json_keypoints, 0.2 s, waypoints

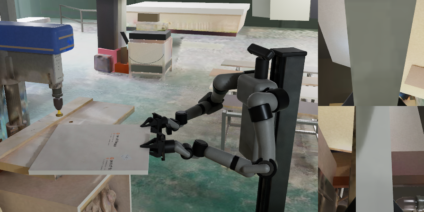R 553 -139 10, 92 38 0, 0 -1 100, 18. L 598 72 10, 99 -12 -2, -2 0 -100, 18. Base. Camera 885 1461 718, -23 -91 -34, -97 25 0
{"right": {"points": [441.8, -185.6, 9.3, 552.6, -139.2, -9.3, 552.6, -139.7, 28.8]}, "left": {"points": [479.3, 87.4, 12.1, 597.9, 72.5, -9.4, 598.7, 72.5, 28.8]}, "base": [0.0, 0.0, 0.000]}

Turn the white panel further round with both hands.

{"right": {"points": [457.5, -219.6, 8.7, 563.0, -162.3, -0.3, 562.9, -162.4, 19.7]}, "left": {"points": [466.7, 55.6, 11.5, 586.5, 53.2, -0.3, 586.8, 53.2, 19.7]}, "base": [-0.1, -0.1, 0.000]}
